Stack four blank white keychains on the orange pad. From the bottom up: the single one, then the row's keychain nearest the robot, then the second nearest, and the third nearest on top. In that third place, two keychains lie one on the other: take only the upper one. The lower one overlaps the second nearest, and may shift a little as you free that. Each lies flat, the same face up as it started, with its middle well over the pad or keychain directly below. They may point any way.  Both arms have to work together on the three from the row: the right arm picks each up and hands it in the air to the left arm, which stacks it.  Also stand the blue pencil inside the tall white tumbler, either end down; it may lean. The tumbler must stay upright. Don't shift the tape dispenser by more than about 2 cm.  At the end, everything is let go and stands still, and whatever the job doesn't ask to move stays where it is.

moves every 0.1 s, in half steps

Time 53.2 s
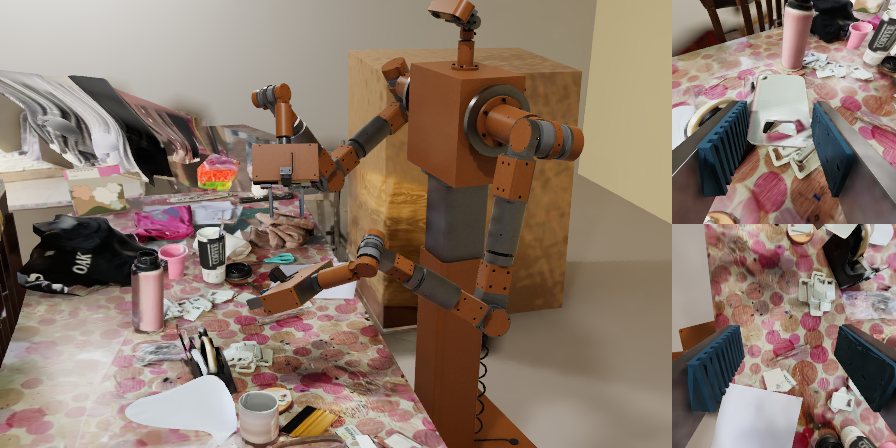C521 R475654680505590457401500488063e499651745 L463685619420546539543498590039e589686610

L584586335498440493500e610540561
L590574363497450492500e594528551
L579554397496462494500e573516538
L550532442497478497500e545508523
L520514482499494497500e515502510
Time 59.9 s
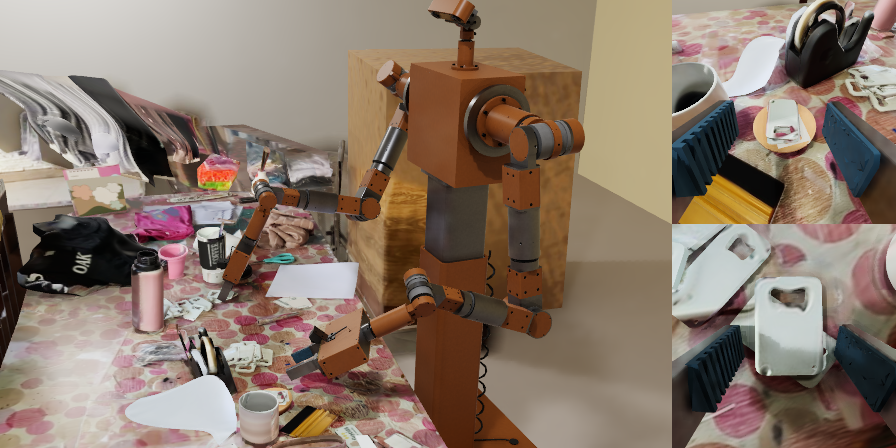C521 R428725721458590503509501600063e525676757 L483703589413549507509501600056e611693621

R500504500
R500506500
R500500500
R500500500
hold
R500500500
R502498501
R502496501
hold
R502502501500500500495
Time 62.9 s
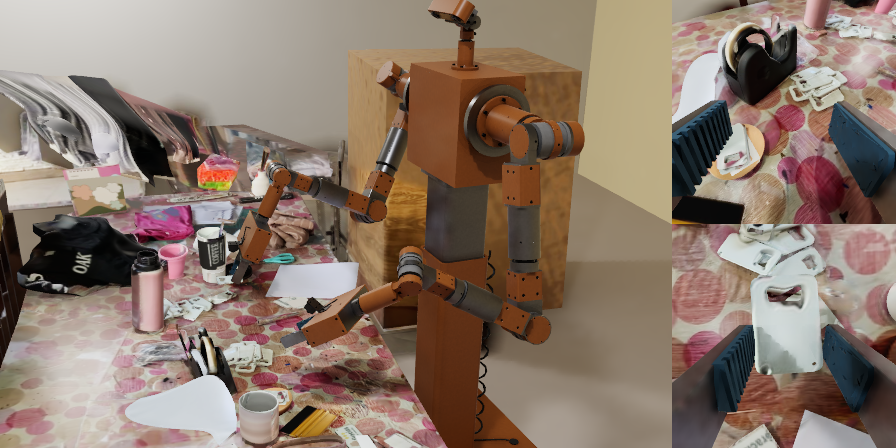C521 R438708712457589485474504596046e529678758 L481694608423554534541502591064e606688605

R532454472499466504500 L492464550496526499500
R531452469499466504500 L492464550496526499500
R531454469497466503500e486502510 L492464550496528499500
R532454467497466503500e483502511 L492462548496528499500
R531454469499464504500 L494462551497528497500
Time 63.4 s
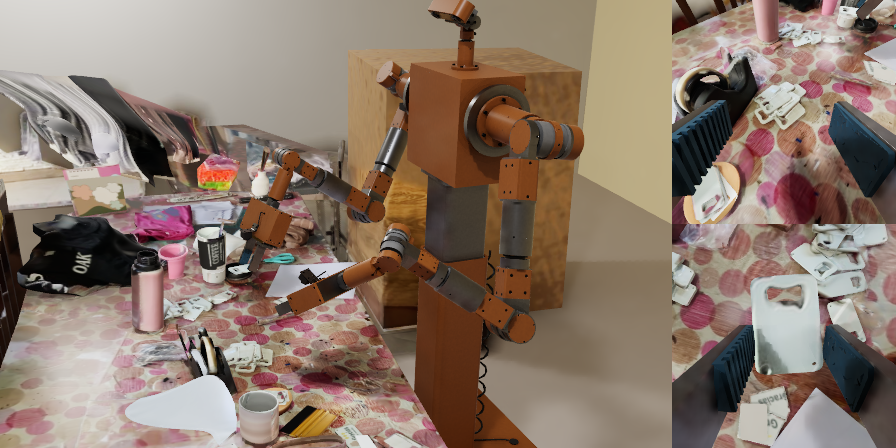C521 R448696703463588469443505582046e527678759 L480684622435556551564503577064e595682595

R532454467496464505500 L494462551497528497500
R531456469496466505500 L492462550496526499500
R532456467499466504500 L492464550496526499500
R532454467499466504500 L492464550498528499500
R532454467497466503500 L492462550498526499500
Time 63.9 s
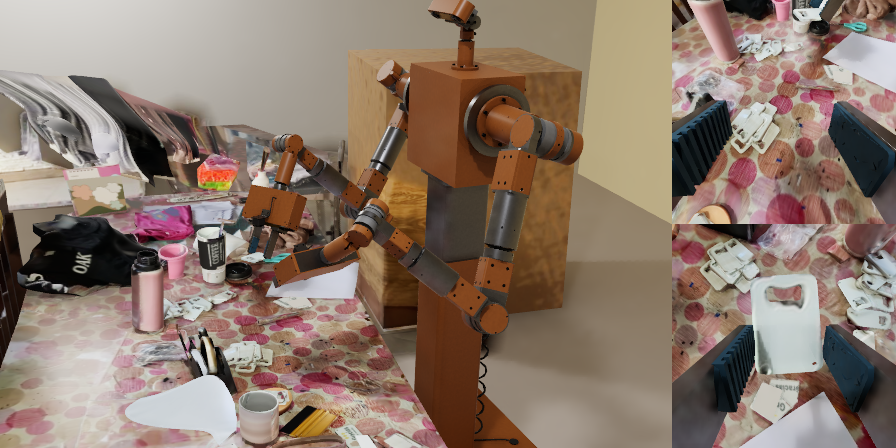C521 R457685695473586456419505559046e523676758 L479675637452559565582503558064e579674590

R532456467497464503500 L492460550496526499500
R534454466497464503500 L493462553496528499500
R532454465497466503500 L491462552498528499500
R532456465497466503500 L491462552498528499500
R535454464497464503500 L491462552496528499500
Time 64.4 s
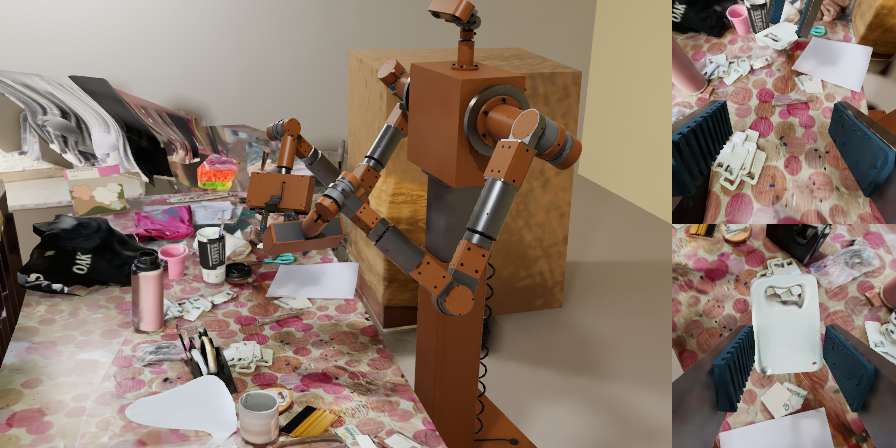C521 R465673687486584447405504532046e517671754 L477666649470561573593502537064e564665589

R535454464497464503500 L493462553497528497500
R532456465497466503500 L493462553497526497500
R534456466497464503500 L492460555498526499500
R528464472499470504500 L494468545498524499500
R521470478499476504500 L495476535498520499500
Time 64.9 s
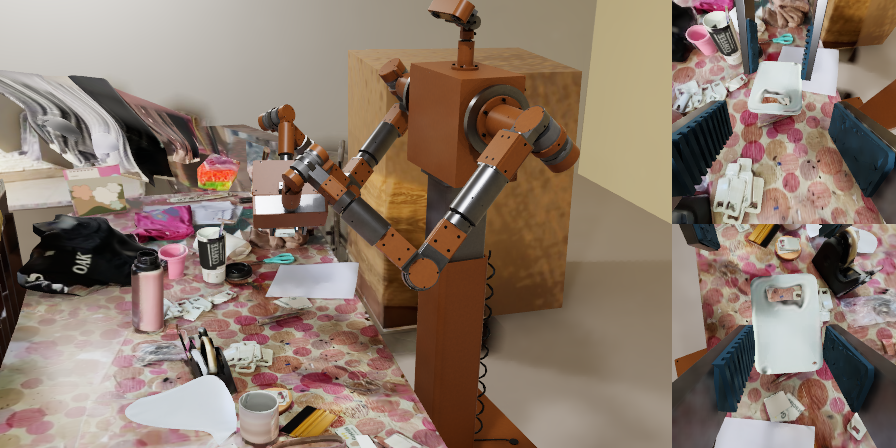C521 R474662677503582443400501497046e510663749 L476657664492564576599500511064e547653595

R513482488497486501500e483488500 L497484518498512499500
R503494497e489498507 L498494506
hold
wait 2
L501504503
L502506507
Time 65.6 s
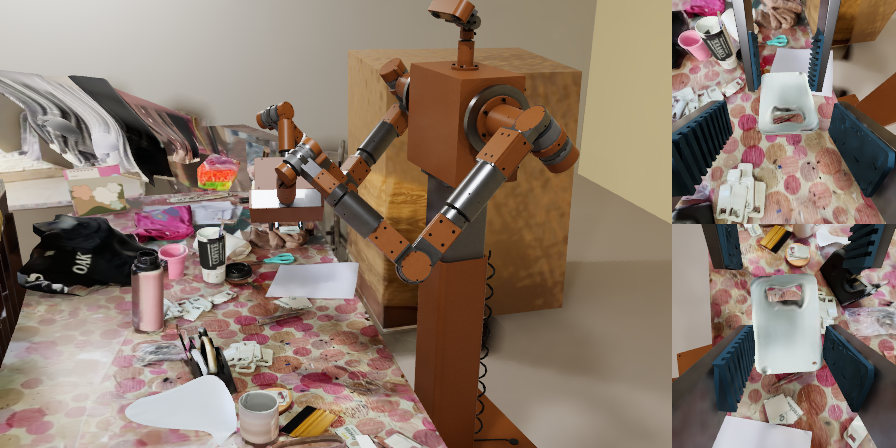C521 R476660676505582442400501492046e508662748 L476656666495565576600500507064e544650596

L502506507
L500506506
L500504506
L502504507
L502506507
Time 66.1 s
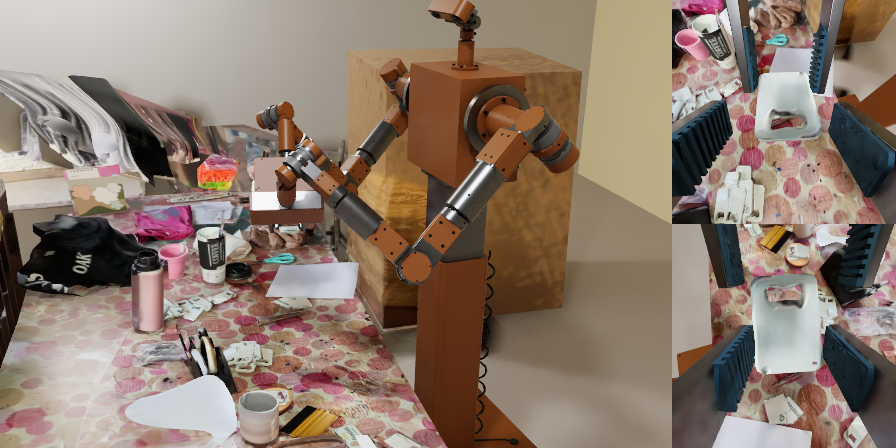C521 R476660676505582442400501492046e508662748 L476657667495565576600499507064e544651597

L502506507
L502506507
L502506507
L500506506
L501502503
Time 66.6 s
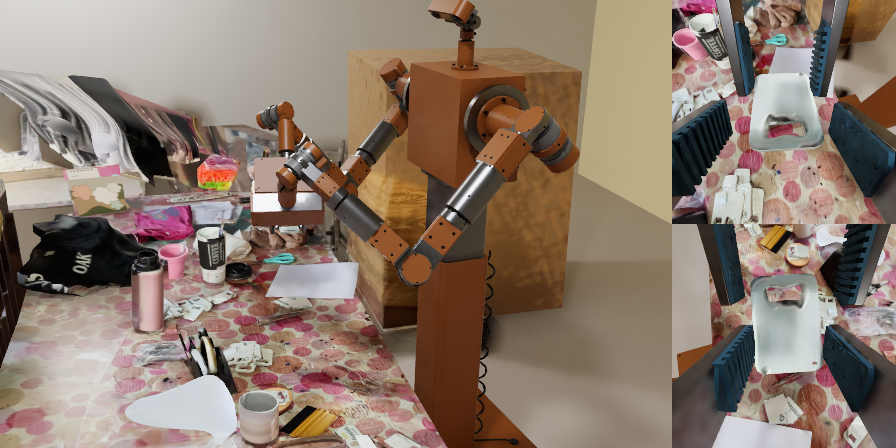C521 R476660676505582442400501492046e508662748 L476659669495565576600500507064e544653598

L502500501500498500495
L499502502500498500495
L499502502500500500492
L500500500500500500492
L500500500500500500492
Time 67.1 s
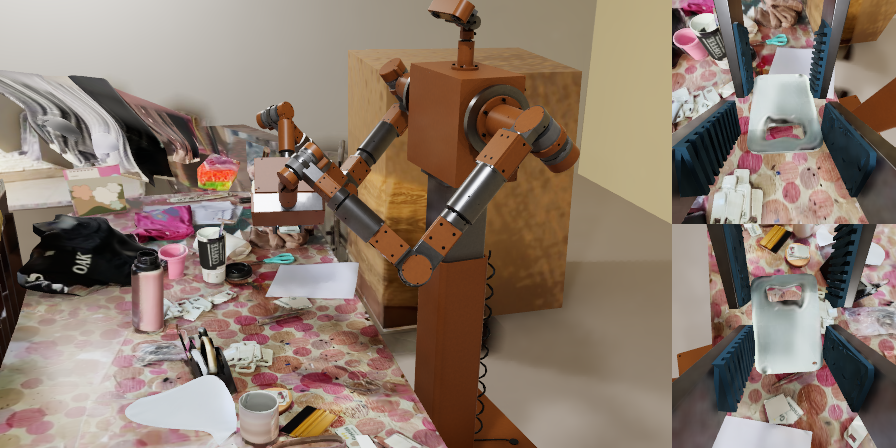C521 R476660676505582442400501492046e508662748 L476659669494565576600499508053e545653598

L500500500500500500492
L500500500500500500492
L500500500500500500492
L500500500500500500492
L500500500500500500495
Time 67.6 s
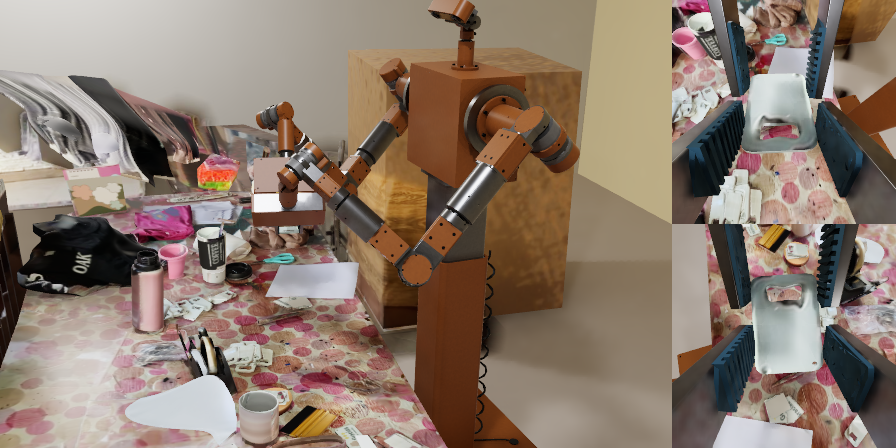C521 R475660676505582443400502493046e508662748 L476659669495565576600499508045e545653598

R500500500500500500518 L500500500500500500495
R500500500500500500518 L500500500500500500506
R500500500500500500510
hold
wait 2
R498478516
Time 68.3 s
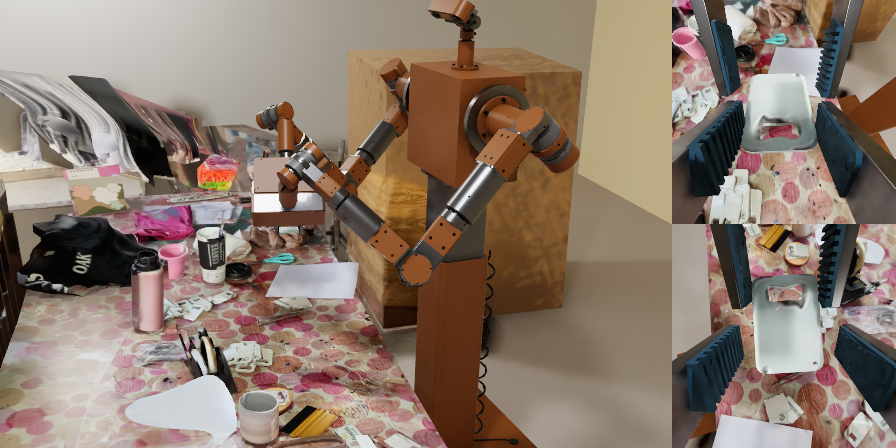C521 R476660677506582443400502492063e508662748 L476659669495565576600499508045e545653598

R495454535
R496468522
R496492505
hold
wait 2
L493502497504496501500e505510504
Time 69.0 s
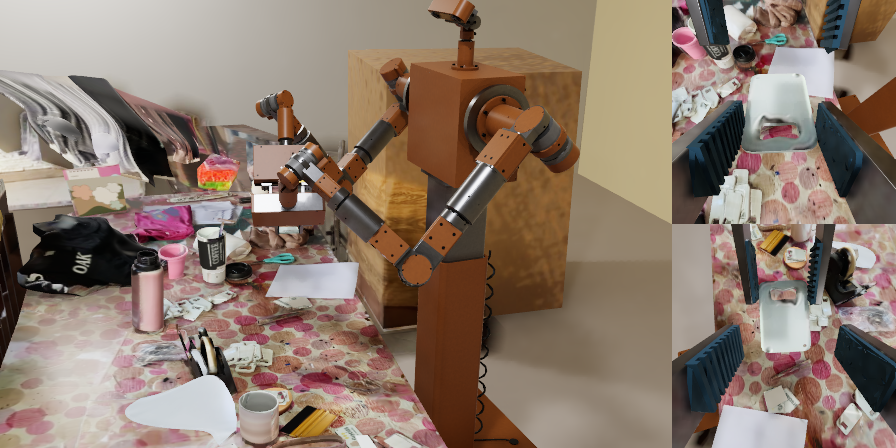C521 R475653680505581442400500492063e505659748 L476659669494564576600499509045e546655599

L472510489509480505500e525536514
L451524471516460508500e549568529
L440540443523442507500e574594543
L441560401526426505500e598606556
L459580354522414504500e619608569
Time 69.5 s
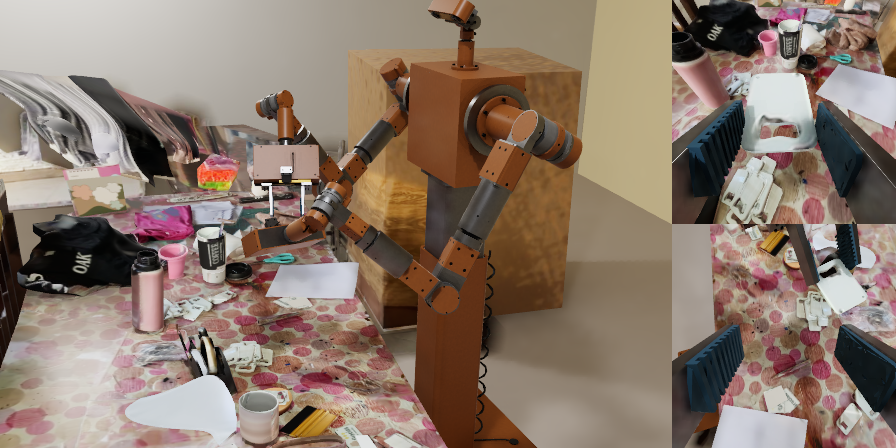C521 R475654680505581442400500492063e505659748 L461669651450549571582501557045e563674609

L493598316517410500500e631596573
L535612284510408497500e639582578
L578614282502414494500e636562575
L606602305497426492500e622544568
L605582352495444492500e593526552
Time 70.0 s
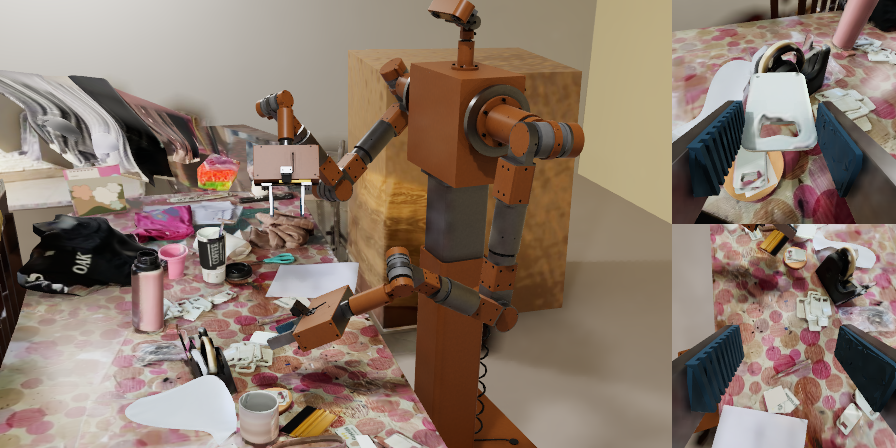C521 R475654680505581442400500492063e505659748 L473693600415548521522498597045e594691626

L573548414496468494500e559514535
L528516470499488497500e521504512
L506502496
hold
hold
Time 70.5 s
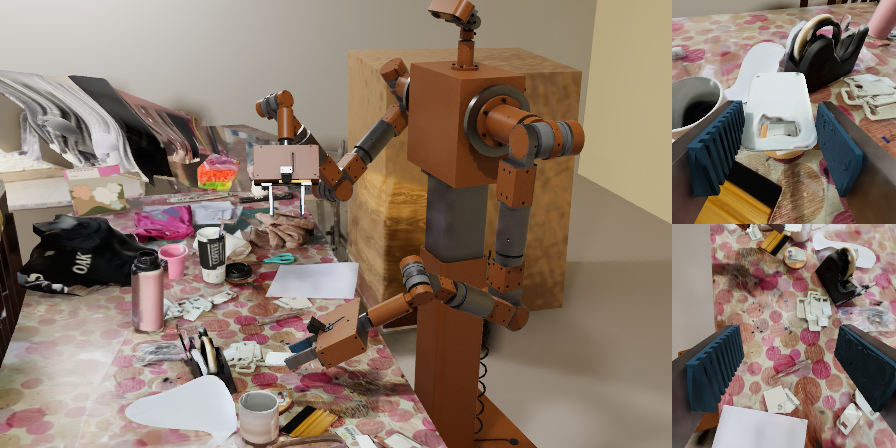C521 R475654680505581442400500492063e505659748 L482698589414550507508500600045e601693630

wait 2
L487524499e499500502
L467578502e498500510
L460620509e499500515
L472602511e498500512
L492544505e498500506
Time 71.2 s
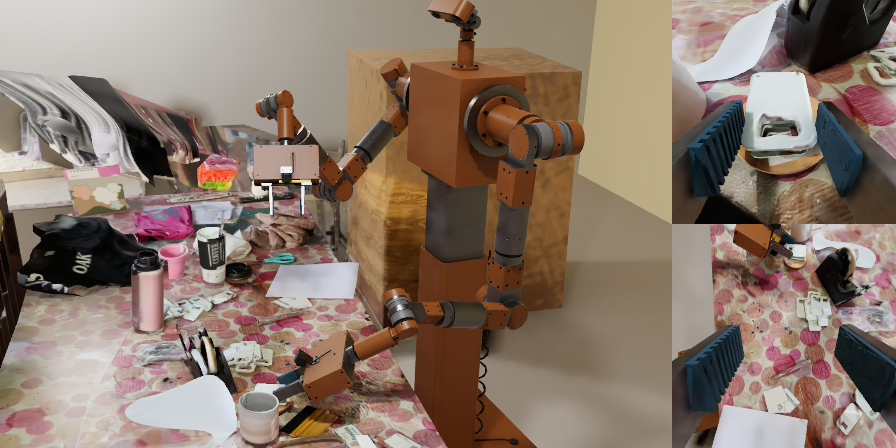C521 R475654680505581442400500492063e505659748 L475718590414551507508499600045e601693632

L497508501
hold
hold
hold
L500500500500500500517
L500500500500500500517
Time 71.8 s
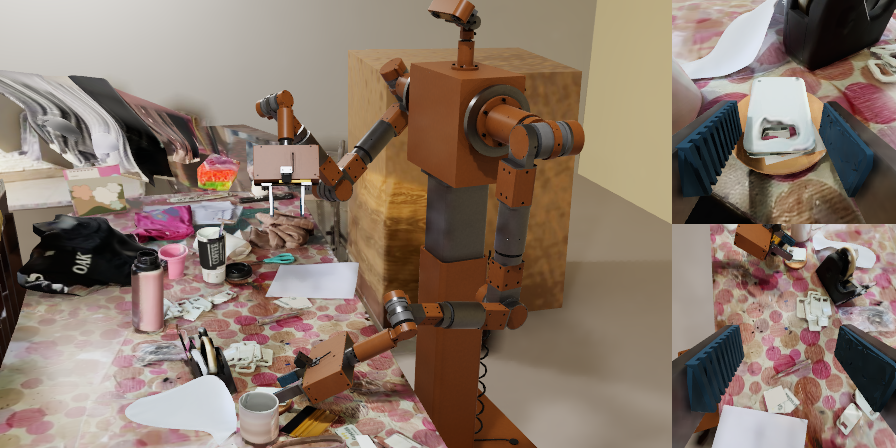C521 R475654680505581442400500492063e505659748 L475719590414551507508499600051e601693633

L500500500500500500510
hold
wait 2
L513470499
L524440498
L544426497
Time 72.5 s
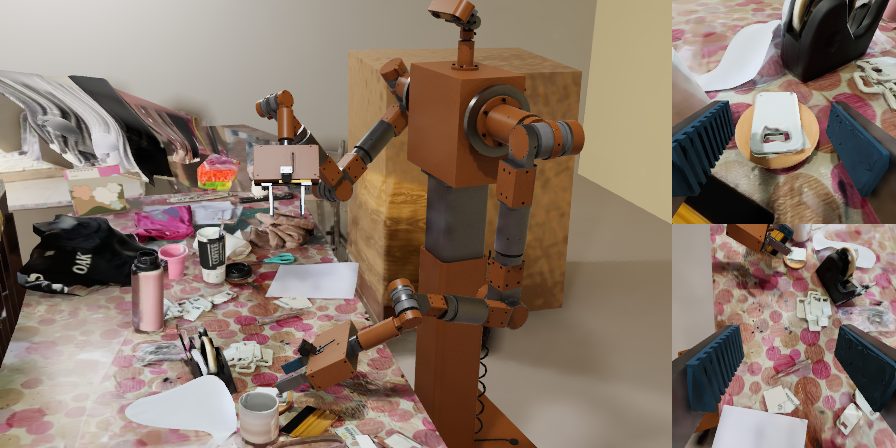C521 R475654680505581442400500492063e505659748 L478710591414550508508499600061e602693632

L562420495
L565418492
L565420492
L536456494
L508492497
